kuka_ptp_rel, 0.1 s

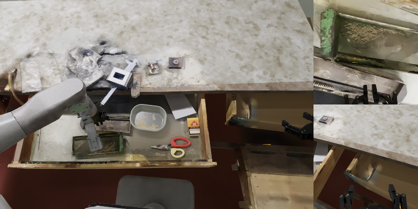R joints -22 41 54 -119 10 57 72, 355 -437 262, 74 29 -60, 38 -93 1, 70. L joints -79 56 98 -98 16 -22 -73, 392 246 38, 0 0 -100, -37 93 0, 10. Camera 134 -12 843, 40 2 -92, 5 -100 0

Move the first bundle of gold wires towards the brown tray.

L: PTP_REL {A1 0.46, A2 -0.36, A3 0.23, A4 0.48, A5 0.52, A6 0.05, A7 0.56}
L: GRIP(4.7)
